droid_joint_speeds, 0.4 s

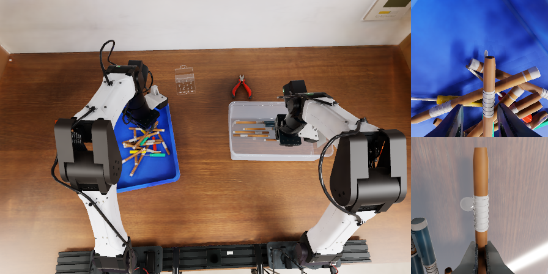R joints 2 114 73 -49 0 94, 354 -241 23, 0 1 -100, -100 4 0, 7. L joints -5 128 103 -69 2 31, 405 210 43, -12 -3 -99, -58 -81 9, 28. Camera 67 30 794, 37 -2 -93, -3 -100 1

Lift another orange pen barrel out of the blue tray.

[0.00, 0.00, 0.00, 0.00, 0.00, 0.00, 1.00, 0.00, 0.00, 0.00, 0.00, 0.00, 0.00, 0.70]
